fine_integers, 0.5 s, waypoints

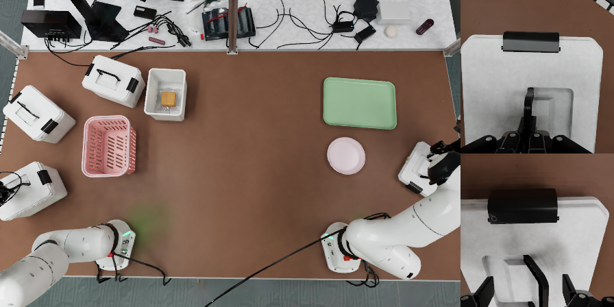R 357 -990 71, -34 23 -91, -58 -81 1, 77. L 190 934 180, -1 2 -100, 84 54 0, 8. Camera 142 -3 1302, 19 0 -98, 1 -100 0
35685,-99035,7060,-28154,9065,6040,7681,18956,93387,17953,-14921,-27430,-115,763

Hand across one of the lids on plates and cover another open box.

35648,-99086,7024,-28151,9057,6032,7690,18868,93422,18030,-14965,-27471,-179,3
